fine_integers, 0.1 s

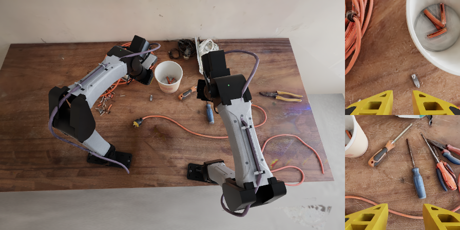R 276 -156 254, 45 -1 -89, 1 -100 1, 33. L 367 120 137, 31 -9 -95, -32 -95 -1, 18. Camera -46 -70 826, 35 5 -94, 16 -99 0
27649,-15618,25352,30471,113,7299,3298,36666,11997,13719,30185,-4965,5081,1796

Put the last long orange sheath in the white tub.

27651,-15623,25362,30476,96,7318,3416,34178,15391,13862,29736,-5125,5746,1826
